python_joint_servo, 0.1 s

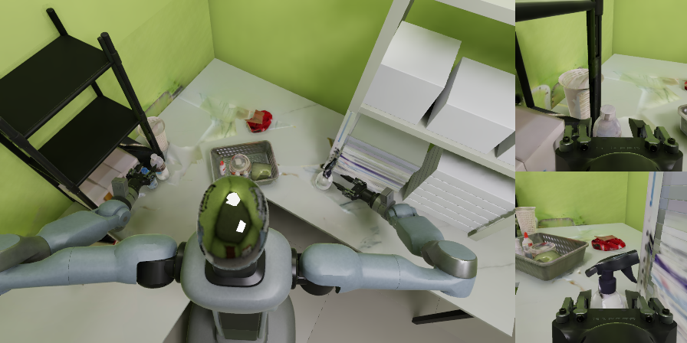R joints 15 1 -88 86 77 31 -38, 459 -384 123, 66 67 -34, 71 -70 0, 49. L joints 24 18 48 -126 -85 -19 -16, 442 405 190, 90 -8 -43, -9 -100 0, 54. Camera -179 -41 1287, 49 0 -87, 5 -100 2
right.servo_j([0.259, 0.022, -1.537, 1.496, 1.337, 0.534, -0.668])
right.gripper.move(0.049)
left.servo_j([0.420, 0.321, 0.846, -2.204, -1.489, -0.330, -0.271])
left.gripper.move(0.054)

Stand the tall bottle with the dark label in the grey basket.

right.gripper.move(0.048)
left.servo_j([0.417, 0.276, 0.830, -2.174, -1.488, -0.307, -0.282])
